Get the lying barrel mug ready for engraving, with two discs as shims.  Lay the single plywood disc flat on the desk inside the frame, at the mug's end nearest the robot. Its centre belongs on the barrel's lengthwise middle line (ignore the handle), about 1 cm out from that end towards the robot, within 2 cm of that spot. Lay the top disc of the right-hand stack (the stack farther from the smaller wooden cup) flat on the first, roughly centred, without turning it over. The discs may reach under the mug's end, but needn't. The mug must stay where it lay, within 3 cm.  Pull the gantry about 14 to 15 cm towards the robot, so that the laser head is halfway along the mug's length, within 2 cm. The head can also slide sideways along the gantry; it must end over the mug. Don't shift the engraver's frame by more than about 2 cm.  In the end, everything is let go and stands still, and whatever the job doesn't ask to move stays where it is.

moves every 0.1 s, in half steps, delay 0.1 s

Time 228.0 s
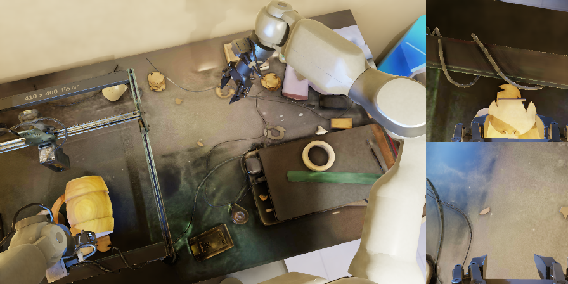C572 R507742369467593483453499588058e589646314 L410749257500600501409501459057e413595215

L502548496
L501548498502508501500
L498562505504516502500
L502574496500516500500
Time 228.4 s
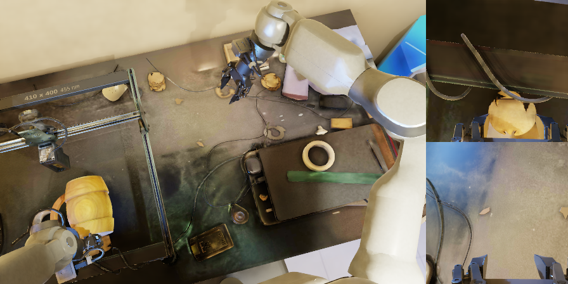C572 R507742369467593483453499588058e589646314 L410761256500600502407501463057e407604222

L499548502502510501500
L498548504504506502500
L498554510505504502500
L498554504504502502500
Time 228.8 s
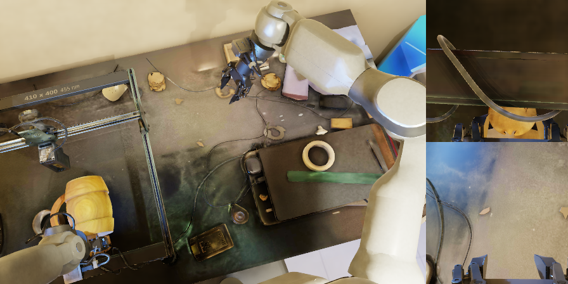C572 R507742369467593483453499588058e589646314 L410773257499600504405501470057e402613228

L498542505504504502500
L496534505
L497520503
L495514506504500502500
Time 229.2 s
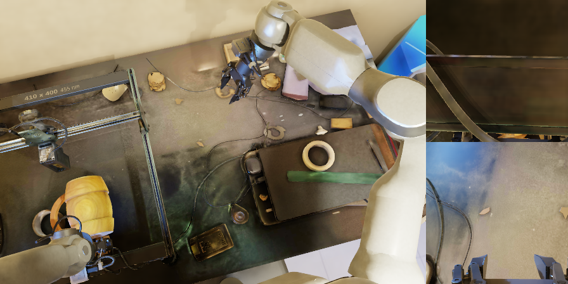C572 R507742369467593483453499588058e589646314 L410781257499600506404501471057e399621232

L496516509505500502500
L496518505
L496514505504500502500
L495510506
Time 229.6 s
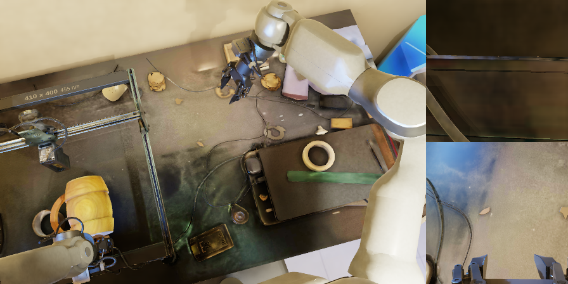C572 R507742369467593483453499588058e589646314 L410784258498600509404501472057e398624233

L497510503
L496508509504500502500
L495506511505500502500
L497504507505500502500
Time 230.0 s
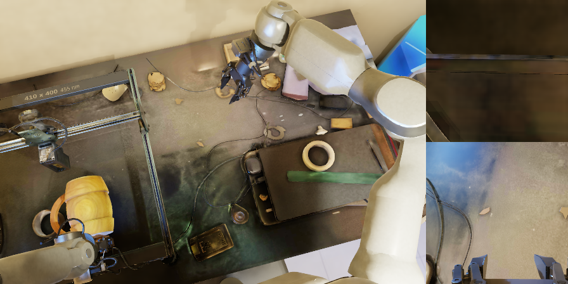C572 R507742369467593483453499588058e589646314 L410785259498599511404501472057e397626234

L498502505
hold
hold
hold
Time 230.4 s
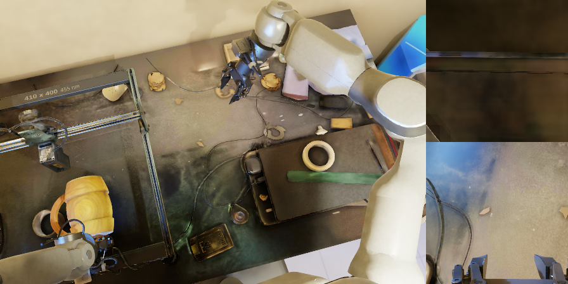C572 R507742369467593483453499588058e589646314 L409786260497599513404501472057e397627234

L500500500500500500514
L500500500500500500511
L500500500500500500507
hold
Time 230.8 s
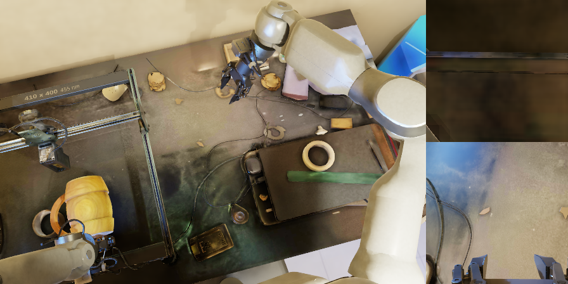C572 R507742369467593483453499588058e589646314 L409786260497599513404501472067e397626233

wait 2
L500462496498500499500
L501422492496500498500
L503396493495494498500
L505388489493488497500
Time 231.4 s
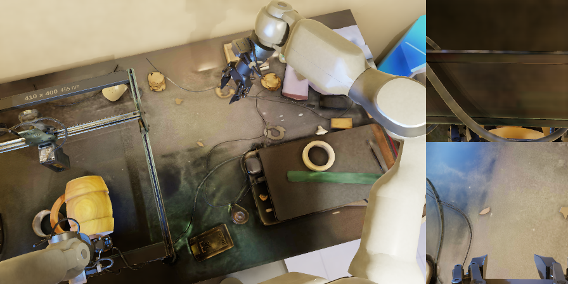C572 R507742369467593483453499588058e589646314 L409776258498599510404501471068e400617228

L504384495495480498500
L502386501493474497500
L497386507493472497500
L491384516494470499500
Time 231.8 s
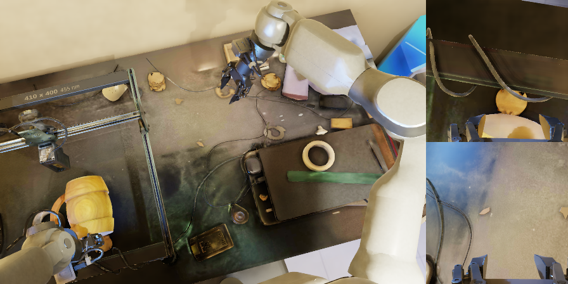C572 R507742369467593483453499588058e589646314 L411755256500600504409502458068e409600218

L490432513497482501500
L489478510
hold
hold
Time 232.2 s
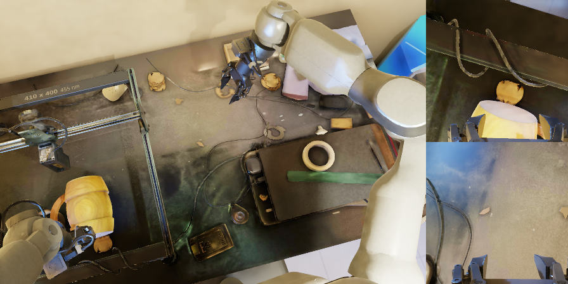C572 R507742369467593483453499588058e589646314 L409741258500600501415501447068e418590211

hold
L494502504504500502500e495502496
L477506518508504506500e486508492
L458510534516508514500e474518486
L438510553527510519500e462526478
L434508569532514521500e455534473
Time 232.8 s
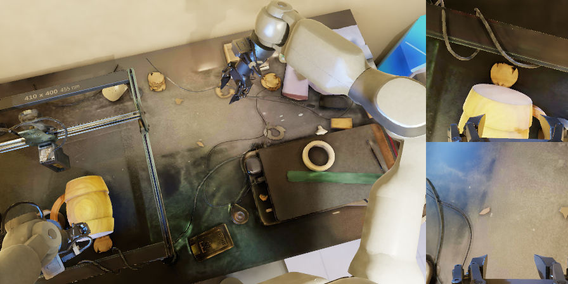C572 R507742369467593483453499588058e589646314 L404742262495600508414499449068e415592210

L433502580538514524500e448542470
L436492592545516522500e448548465
L449482593547516521500e447552463
L462470593550514520500e451556462
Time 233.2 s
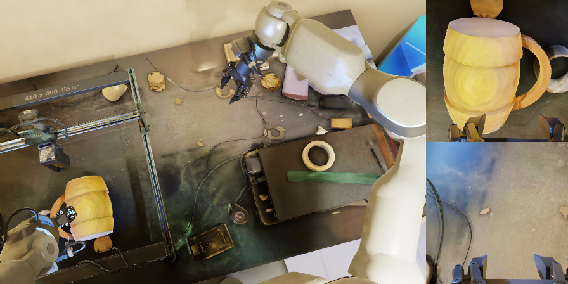C572 R507742369467593483453499588058e589646314 L389741282479588542408497461068e404602202

L478460587552514517500e455556464
L488454574547514513500e461554465
L497452560542512508500e468550468
L501454547539508507500e475544473
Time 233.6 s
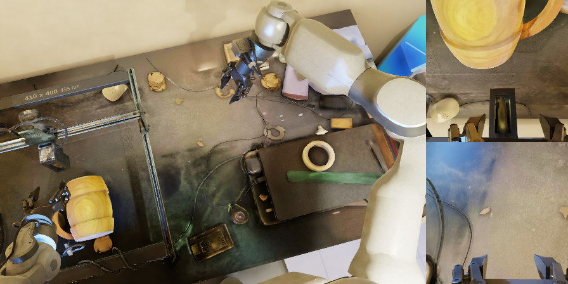C572 R507742369467593483453499588058e589646314 L386731300477564573404498471068e395613195

L504464530529506504500e482534481
L502482514514504502500e490518489
L498494504e497506497
hold
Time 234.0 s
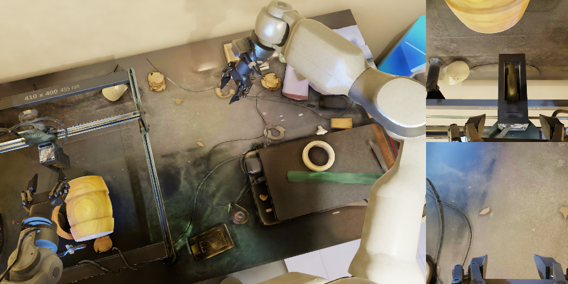C572 R507742369467593483453499588058e589646314 L387725305478550584403500475068e392619191

hold
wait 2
L495506515e494510513
L486524544e483530538
L480538563e477548555
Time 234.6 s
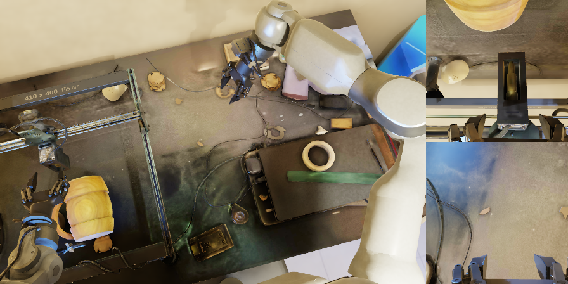C572 R507742369467593483453499588058e589646314 L386725306478549584403500475068e391619192

L481534553e480542544
L489516524e491522520
L497504507
hold
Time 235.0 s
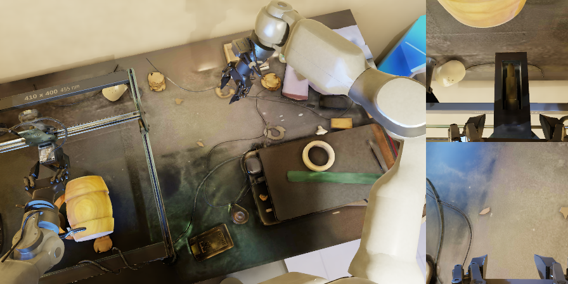C572 R507742369467593483453499588058e589646314 L383731316478549584403500475068e388626200

hold
hold
L500500500500498500460
L500500500500500500460
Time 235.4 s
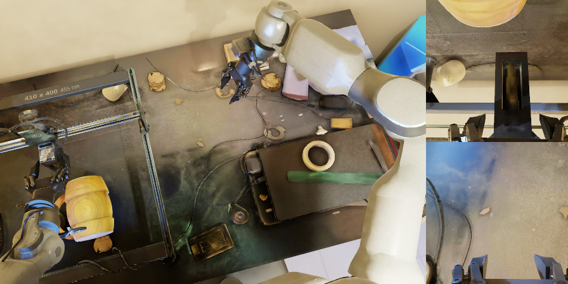C572 R507742369467593483453499588058e589646314 L383731316478549584403500475062e388627200

L503500499500500500473
L501500498500500500487
L500500500500500500487
L500500500500500500487
L515500472
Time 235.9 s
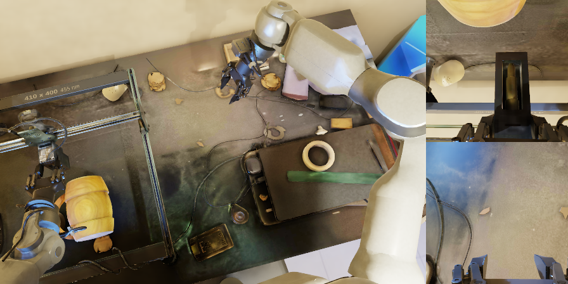C572 R507742369467593483453499588058e589646314 L383731316478549584403500474042e388627200

L527500444
L535502432e498506437
L528502453e494516440
L530500454
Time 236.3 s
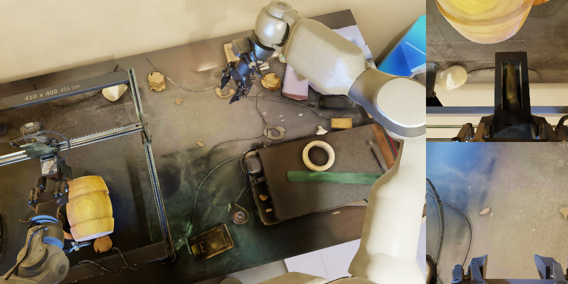C572 R507742369467593483453499588058e589646314 L387731306477549584403499474042e388626192

L534500441
L539502434e510490458
L530502452e504506453
L526500461
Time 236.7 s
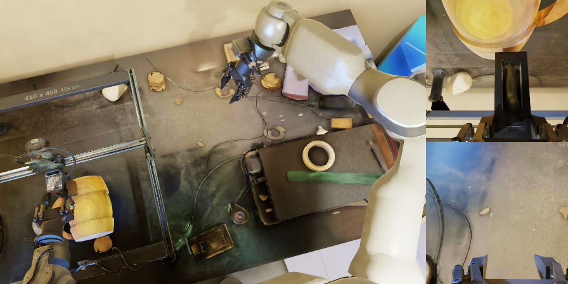C572 R507742369467593483453499588058e589646314 L392731295477549584403499474042e389625185

L525500463
L525502465e506500472
L519502472e504510462
L517500477
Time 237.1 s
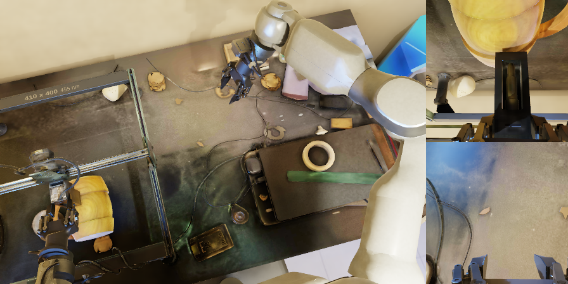C572 R507742369467593483453499588058e589646314 L395731288477549584403499474042e390624180

L515500481
L514502484e502508477
L512502488e501514468
L511500490
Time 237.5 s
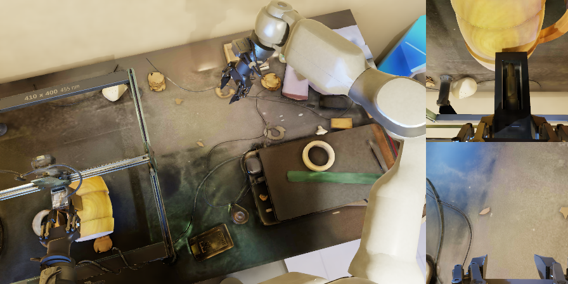C572 R507742369467593483453499588058e589646314 L397731285477549584403499474042e391625176

L511500490
L511502490
L511502490e502510477
L510500493e502514472
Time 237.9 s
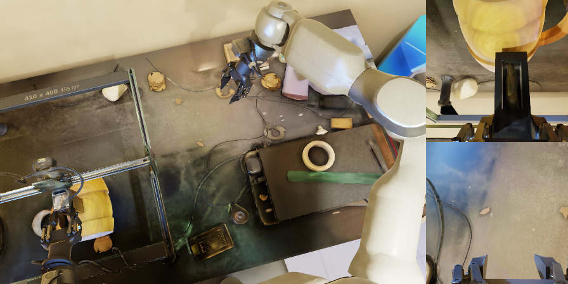C572 R507742369467593483453499588058e589646314 L398731283477549584403499474042e391625174

L508500497
L507500499
L505500498
L505500498
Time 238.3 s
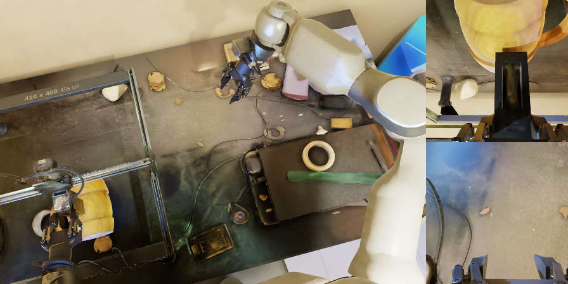C572 R507742369467593483453499588058e589646314 L398731283477549584403500474042e392627171

L507502499
L507502499
L504500500
L504500500
L507500499
L507500499
L505500498
L505500498
L507502499
L506502501
L504500500
L504500500
L504500500500502500525
L504500500500502500525
L504500500501500498519
L504500500501500498505
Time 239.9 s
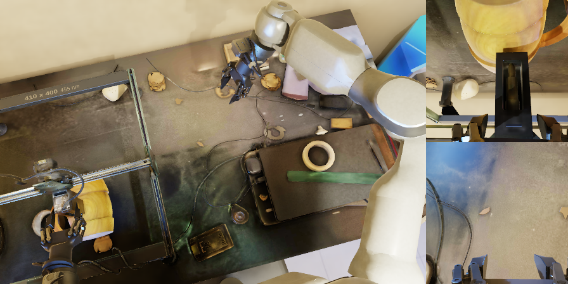C572 R507742369467593483453499588058e589646314 L399731283477549584403500474063e392626171

L504500500
L504500500
L504500500
L511466476
L514432454
L518418445
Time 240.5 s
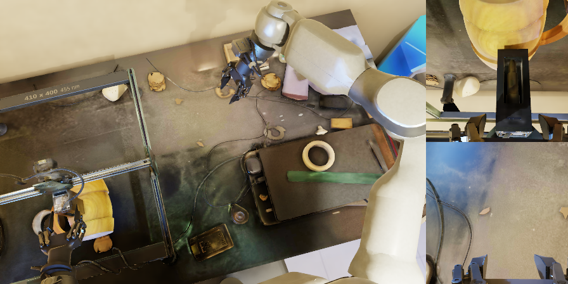C572 R507742369467593483453499588058e589646314 L400727279478549584403501474066e396620170

L519422443e603404441
L513454466e564456446
L502484490
hold
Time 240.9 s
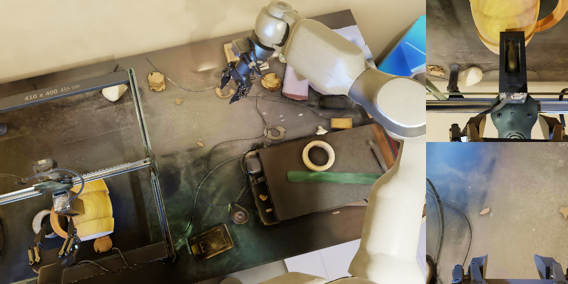C572 R507742369467593483453499588058e589646314 L402714271478549584403500474066e410603164

hold
hold
hold
hold
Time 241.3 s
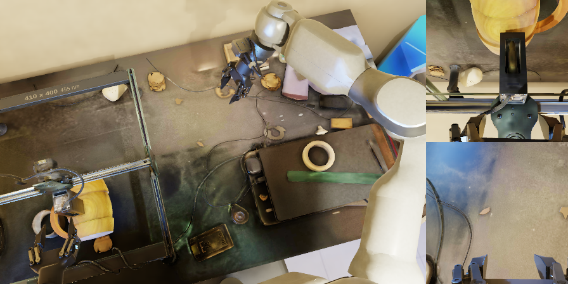C572 R507742369467593483453499588058e589646314 L402714271478549584403500474066e410603164

hold
hold
hold
hold
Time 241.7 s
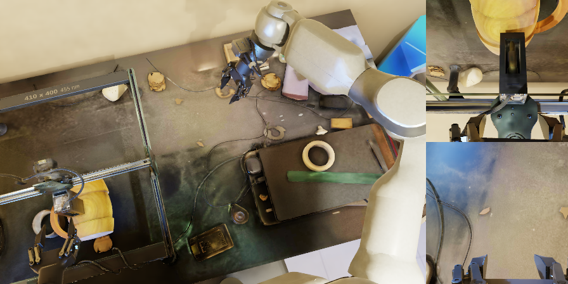C572 R507742369467593483453499588058e589646314 L402714271478549584403500474066e410603164

hold
hold
hold
hold
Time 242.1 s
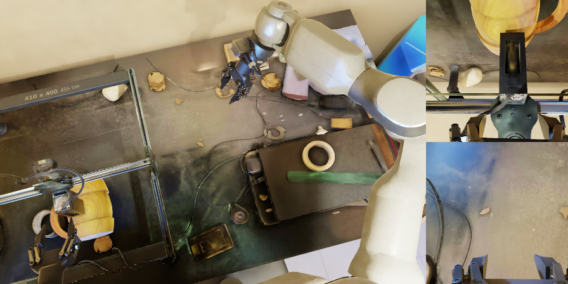C572 R507742369467593483453499588058e589646314 L402714271478549584403500474066e410603164

done
